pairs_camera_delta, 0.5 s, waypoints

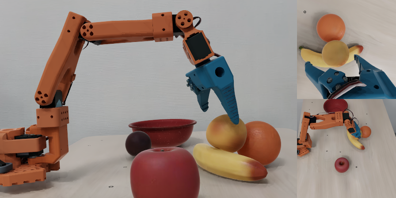R 119 27 471, 43 90 -2, 21 -12 -97, 78. Camera 139, -6 -100 -3

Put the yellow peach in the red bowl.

position x=+6 y=+20 z=+3 rotation rx=+0.0 ry=+0.0 rz=+0.1 grip=+1
